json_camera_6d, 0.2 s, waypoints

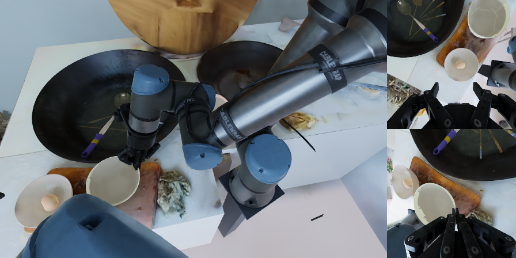R -175 111 648, -27 71 65, 76 -25 60, 4. L -495 139 526, 5 54 84, 65 61 -44, 88. Camera 716, 0 -58 -81
{"right": {"position": [-0.175, 0.111, 0.648], "rotation": [-0.585, -0.660, 0.472, 0.763, -0.250, 0.596], "gripper": 0.004}, "left": {"position": [-0.495, 0.139, 0.526], "rotation": [0.754, -0.571, 0.323, 0.654, 0.614, -0.442], "gripper": 0.088}}

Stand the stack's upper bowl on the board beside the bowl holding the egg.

{"right": {"position": [-0.183, 0.125, 0.653], "rotation": [-0.584, -0.660, 0.472, 0.763, -0.249, 0.596], "gripper": 0.000}, "left": {"position": [-0.495, 0.138, 0.526], "rotation": [0.754, -0.570, 0.325, 0.654, 0.614, -0.442], "gripper": 0.087}}
